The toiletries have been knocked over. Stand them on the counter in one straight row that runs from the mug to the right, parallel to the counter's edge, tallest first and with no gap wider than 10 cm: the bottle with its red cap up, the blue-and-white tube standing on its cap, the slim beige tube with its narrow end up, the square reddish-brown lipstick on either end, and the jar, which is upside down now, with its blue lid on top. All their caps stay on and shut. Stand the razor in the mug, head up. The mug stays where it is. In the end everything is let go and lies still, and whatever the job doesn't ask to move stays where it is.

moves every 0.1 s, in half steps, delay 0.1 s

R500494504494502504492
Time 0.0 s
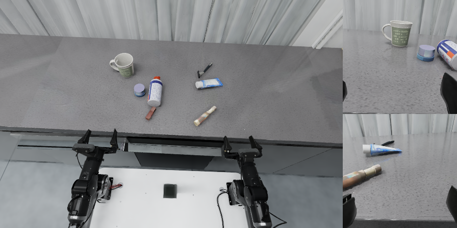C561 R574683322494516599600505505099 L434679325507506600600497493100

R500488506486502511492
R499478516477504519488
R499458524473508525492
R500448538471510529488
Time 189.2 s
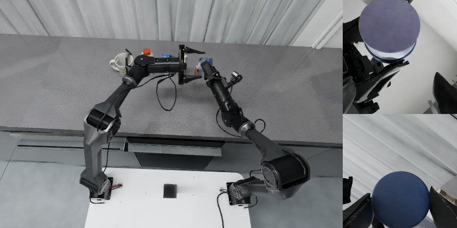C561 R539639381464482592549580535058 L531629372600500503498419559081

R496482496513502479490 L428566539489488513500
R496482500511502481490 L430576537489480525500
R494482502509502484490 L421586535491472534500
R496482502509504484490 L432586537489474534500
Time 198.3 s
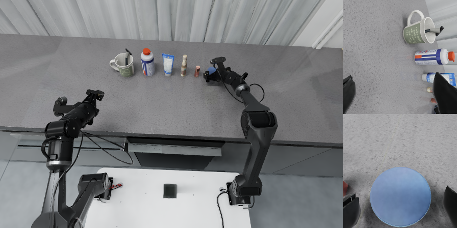C561 R560693418479566572596502527090 L433652344506560580544427552081

R520426415 L446534554497488520500
R524440409494502498500 L448532554497488520500
R524462411492506498500 L446534554497486520500
R524486415490510500500 L446532554499486518500
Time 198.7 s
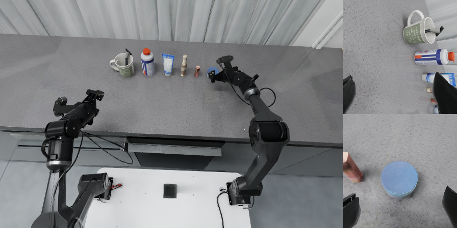C561 R564679406480564574597501525090 L433652344506560580544427552081

R526496415490510500500 L448532554497488520500
R526496415490510500500 L448532554497488520500
R526496419490510498500 L448532554499486520500
R526498419490510498500 L448532554499486520500
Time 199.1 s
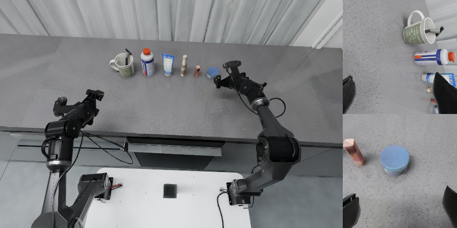C561 R568673392484565574598502519090 L433652344506560580544427552081

R528500419490512498500 L448532554497488518500
R527504421490512500500 L448532554499488520500
R527502423492512500500 L448532554499488520500
R525500425494512498500 L448532554497488518500
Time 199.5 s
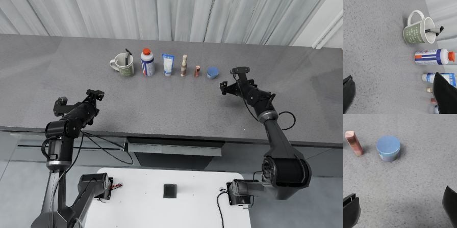C561 R572668379489565575599502512090 L433652344506560580544427552081

R525500427494510498500 L446532554497486518500
R525502427492512498500 L446532554499486518500
R525502427492512498500 L448532554499486518500
R525504429492512498500 L446532554497486518500
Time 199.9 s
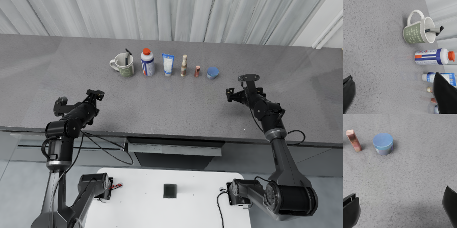C561 R576661365494562578600502506090 L433652344506560580545427552081

R518518457490508498500 L446532554497486518500
R516522465490508498500 L446532554499486520500
R515524469490508498500 L446532554499486520500
R517522467490508498500 L446532554497486520500
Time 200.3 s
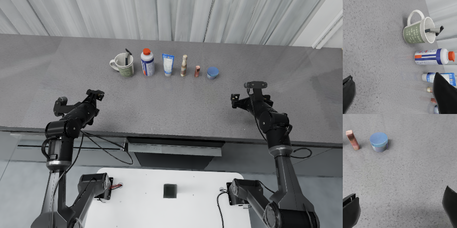C561 R578656355498560580600503500090 L433652344506560580544427552081

R515524477488506499500 L446532554497488520500
R513528483488504499500 L448532554499488520500
R512530489488504499500 L448532554499488518500
R512532493488504499500 L448532554499488518500
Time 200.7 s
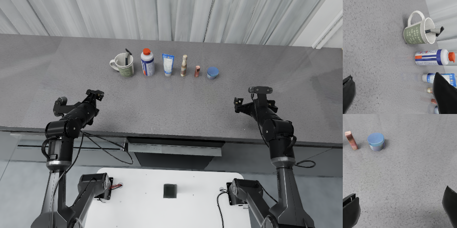C561 R579654349501559581600503497090 L433652344505560580544427552081

R512532497486504499500 L448532554497488518500
R512534497486504497500 L448534554497486518500
R510534500486504497500 L448534554497486518500
R510532500488504499500 L446534554497486518500
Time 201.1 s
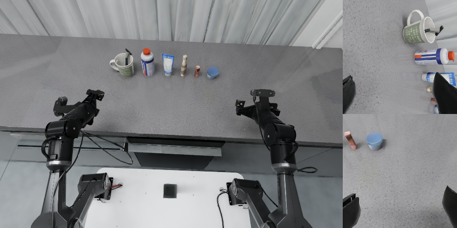C561 R580653346502558581600503495090 L433652344506560580545427552081

R508534504486502499500 L446532554497486520500
R506536510486500499500 L446534554497486520500
R507538514486500499500 L446534554497486520500
R507538518486500497500 L448532554499488520500
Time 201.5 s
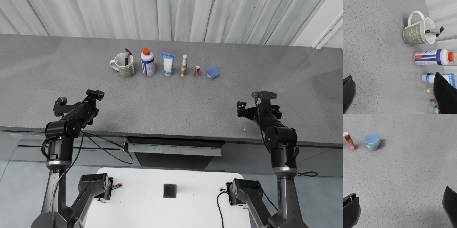C561 R581652344503558582600503494090 L433652344505560580544427552081

R505538518486500499500 L448532554499488520500
R505538518486500499500 L448532554497488520500
R505538518486498499500 L450532554497488518500
R505538518486498499500 L448532554499488518500
R505538518486498497500 L448532554499488520500
R505538518486500499500 L448534554497488520500
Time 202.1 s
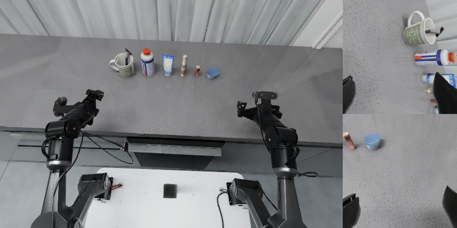C561 R581652344503558582600503494090 L433652344505560580544427552081

R505538518486500499500 L448532554497488518500
R505538518486500499500 L448532554497488518500
R505538518486500499500 L448532554499488518500
R505538518486500499500 L448534554497486518500
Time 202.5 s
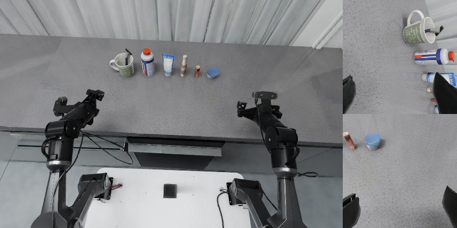C561 R581652344503558582600503494090 L433652344506560580545427552081

R505538518486500499500 L448534554497486518500
R505538518486498497500 L446534554497486518500
R505538518486498497500 L446534554497488520500
R505538518486498497500 L446534554497486520500
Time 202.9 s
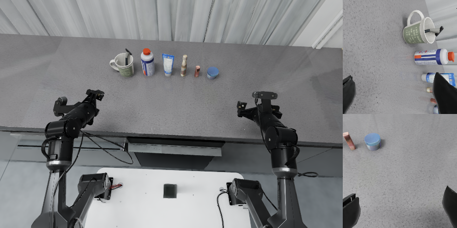C561 R581652344503558582600503494090 L433652344506560580544427552081

R505538518486500499500 L446534554497486520500
R505538518486500499500 L446534554497486520500
R505538518486500499500 L448532554497488520500
R505538518486500499500 L448532554499488520500
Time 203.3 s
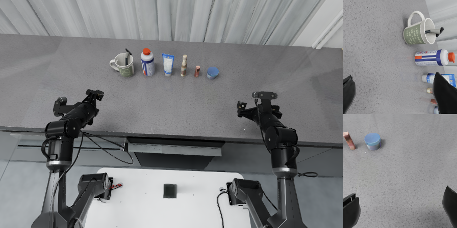C561 R581652344503558582600503494090 L432652344505560580544427552081

R505538518486500499500 L450532554499488520500
R505538518486500499500 L450532554497488518500
R505538518486498497500 L450532554497488518500
R505538518486498497500 L448534554497488520500
R503534518486498497500 L448532554499488518500
R503534518486500499500 L448532554499488518500
R503532518488500499500 L448532554497488518500
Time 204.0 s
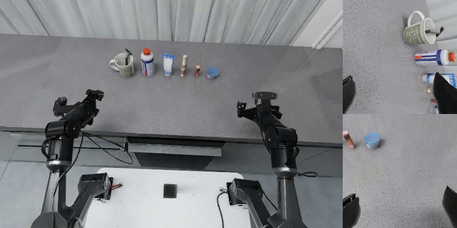C561 R581652344504558581600503494090 L433652344506560580544427552081

R505532518488500499500 L448534554497486518500
R503532518488500499500 L448534554497486518500
R503532518488498499500 L446534554497486518500
R503532518488500499500 L446534554497488520500
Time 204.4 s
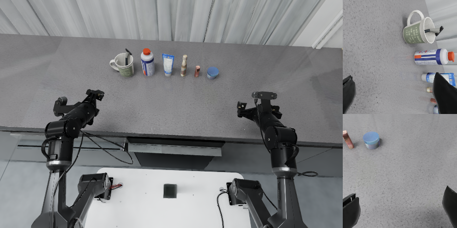C561 R581653344504558581600502493090 L433652344506560580544427552081

R503532518488498499500 L446534554497488520500
R503530518488498501500 L446534554497486520500
R503530518488498499500 L448534554497486518500
R503532518488500499500 L446534554497486518500
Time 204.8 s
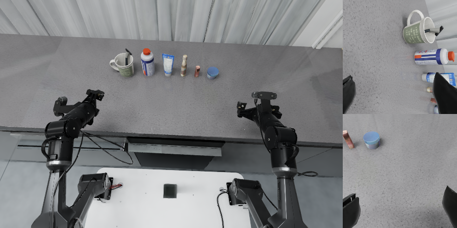C561 R581653344504558581600502494090 L433652344506560580544427552081

R505532518488500499500 L448532554497488520500
R505530516488500501500 L446534554497488520500
R503530516488500499500 L446534554497486520500
R503532518488498499500 L446532554497486520500
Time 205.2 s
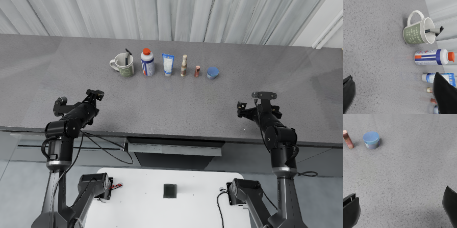C561 R581653344504558581600502494090 L433652344506560580544427552081

R503532518488498499500 L448532554497486518500
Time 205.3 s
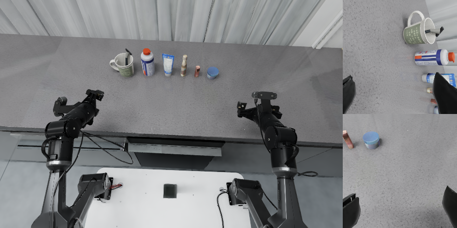C561 R581653344504558581600502493090 L433652344505560580544427552081

done
